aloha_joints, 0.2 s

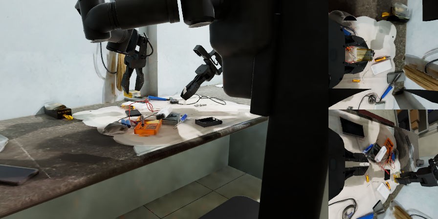R joints 5 -39 16 -145 -4 62 51, 335 -59 86, 22 67 -71, 95 -32 0, 14. L joints -82 48 -89 -104 147 27 72, 496 125 112, 27 -3 -96, 1 -100 3, 51. Camera -558 824 351, 74 -63 -25, -65 -76 0
[-1.437, 0.831, -1.558, -1.811, 2.564, 0.477, 1.251, 0.47, 0.094, -0.683, 0.285, -2.524, -0.069, 1.083, 0.884, 0.13]

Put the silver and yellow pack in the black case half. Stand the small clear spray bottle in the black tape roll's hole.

[-1.480, 0.869, -1.577, -1.852, 2.545, 0.568, 1.195, 0.08, 0.026, -0.699, 0.253, -2.416, -0.090, 1.025, 0.941, 0.00]
